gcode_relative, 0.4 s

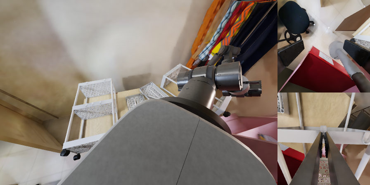R -18 -935 218, 8 -1 -100, -13 -99 0, 4. L 489 419 280, 5 -1 -100, 1 -100 1, 94. Base. Head -53 52. Camera 36 -49 843, 39 -51 -77, -80 -60 0

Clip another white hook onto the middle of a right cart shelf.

T1 G91 G1 X-0.3 Y0.2 Z-0.2 A0.0 B0.0 C0.0 S14.3
